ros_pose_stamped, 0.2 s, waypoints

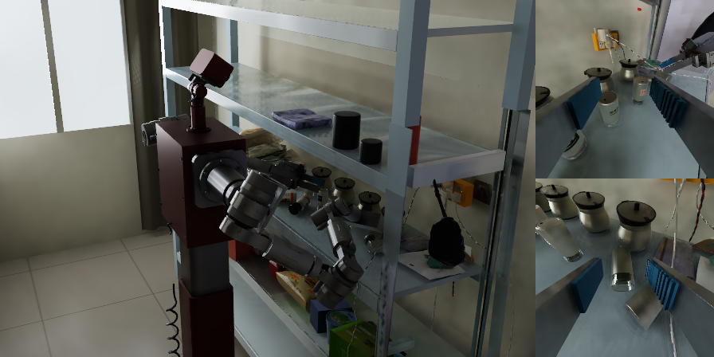R 515 -84 76, 68 49 -54, 58 -82 -1, 48. L 469 180 133, 69 -69 -21, -71 -71 0, 56. Base. Camera -497 -1501 863, 39 85 -34, 91 -42 0
right_pose: {position: {x: 0.5146, y: -0.0845, z: 0.0759}, orientation: {x: -0.838, y: -0.263, z: -0.454, w: 0.148}}
right_gripper: {position: 0.0483}
left_pose: {position: {x: 0.4688, y: 0.1803, z: 0.1329}, orientation: {x: 0.720, y: -0.297, z: 0.579, w: 0.240}}
left_gripper: {position: 0.0563}
base: {forward: 0.0000, left: 0.0000, turn_left: 0.000}

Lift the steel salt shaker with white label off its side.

right_pose: {position: {x: 0.5267, y: -0.0738, z: 0.0692}, orientation: {x: -0.843, y: -0.274, z: -0.438, w: 0.150}}
right_gripper: {position: 0.0484}
left_pose: {position: {x: 0.4688, y: 0.1801, z: 0.1330}, orientation: {x: 0.720, y: -0.297, z: 0.579, w: 0.241}}
left_gripper: {position: 0.0556}
base: {forward: 0.0001, left: 0.0000, turn_left: 0.000}
